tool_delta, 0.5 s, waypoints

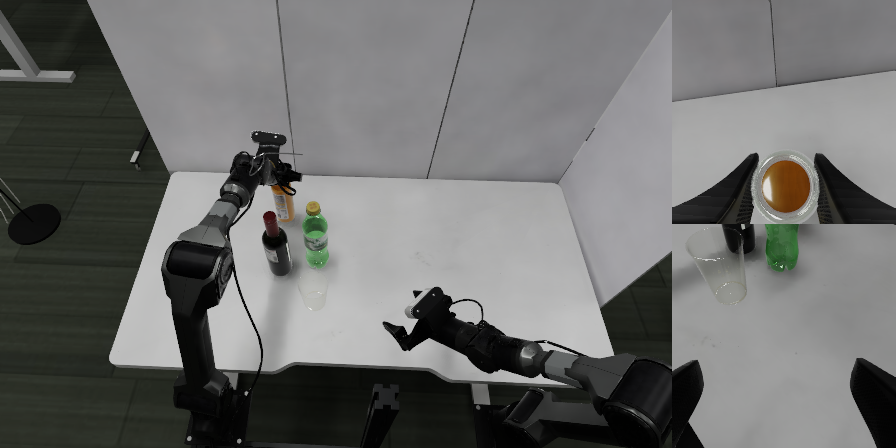R 140 888 378, -58 58 58, 71 0 70, 94. L -149 828 722, 13 78 62, 98 0 -21, 34. Camera 1024, -1 82 57, 100 1 0

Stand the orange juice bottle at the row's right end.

R500500500500500500501 L508513498498502502481
